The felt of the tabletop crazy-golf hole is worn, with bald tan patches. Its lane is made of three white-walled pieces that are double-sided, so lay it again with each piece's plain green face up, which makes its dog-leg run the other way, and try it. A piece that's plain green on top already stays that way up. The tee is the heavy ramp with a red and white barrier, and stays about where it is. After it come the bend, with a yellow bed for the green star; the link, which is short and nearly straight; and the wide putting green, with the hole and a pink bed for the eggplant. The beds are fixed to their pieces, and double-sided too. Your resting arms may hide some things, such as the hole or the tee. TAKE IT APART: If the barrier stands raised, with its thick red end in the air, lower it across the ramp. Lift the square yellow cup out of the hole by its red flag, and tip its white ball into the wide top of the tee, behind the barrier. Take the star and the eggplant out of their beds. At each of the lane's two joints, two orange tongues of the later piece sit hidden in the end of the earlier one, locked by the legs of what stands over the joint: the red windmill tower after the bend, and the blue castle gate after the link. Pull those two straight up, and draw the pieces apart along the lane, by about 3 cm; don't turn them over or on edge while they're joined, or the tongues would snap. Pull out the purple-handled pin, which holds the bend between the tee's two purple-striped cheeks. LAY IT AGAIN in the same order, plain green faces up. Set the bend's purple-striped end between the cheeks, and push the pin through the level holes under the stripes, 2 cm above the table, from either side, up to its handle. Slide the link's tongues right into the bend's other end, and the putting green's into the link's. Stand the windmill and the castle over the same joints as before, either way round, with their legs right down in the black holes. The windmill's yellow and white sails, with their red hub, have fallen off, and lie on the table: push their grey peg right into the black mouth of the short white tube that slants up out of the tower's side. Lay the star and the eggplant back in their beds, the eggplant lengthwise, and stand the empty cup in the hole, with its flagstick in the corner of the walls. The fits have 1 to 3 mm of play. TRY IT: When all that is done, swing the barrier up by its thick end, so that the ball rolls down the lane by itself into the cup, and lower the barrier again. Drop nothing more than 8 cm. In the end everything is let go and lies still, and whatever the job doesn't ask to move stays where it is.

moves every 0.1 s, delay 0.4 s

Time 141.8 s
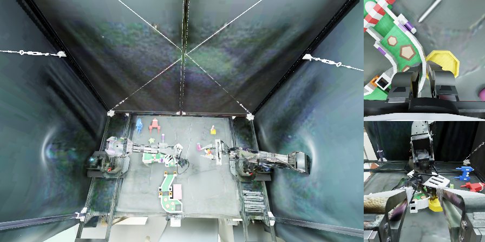C564 R533744315401516504496502400031 L488788324495599515567492574006

R497516499498499495500 L508482491497494478496
R497516498498499495500 L508482492497494478496
R496516499498499495500 L507482492497494479496
R496516500498500495500 L507482492496495479496
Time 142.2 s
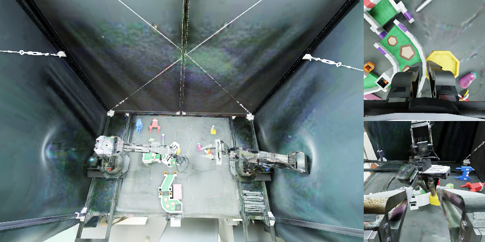C564 R533744315401516504496502400031 L490782323517597515554478581006

R496515499498499496500 L508482492495495479496
R496515500498500496500 L508482493494495478496
R497516500498500495500 L508482494493495478496
R497516500498499495500 L508482495493495479496
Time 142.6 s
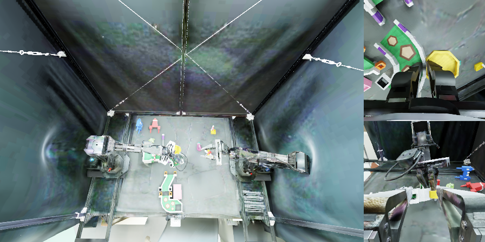C564 R533744315402517504497502400031 L492776322540591514539469587006

R497516499498499495500 L508482496492495479496
R496515499499499496500 L507482496492496479496
R496515501498500496500 L507482497491496479496
R497516500498500495500 L507482496491497480496
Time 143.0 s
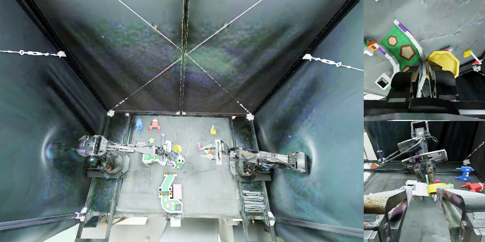C564 R533744315401517504496502400031 L494771320560579511525468592006

R497516500498500495500 L507482496490497480496
R487515499498499495500 L507482496489497480496
R478513497498499496500 L506483496489498480496
R479511496498498497500 L505487497493499486496
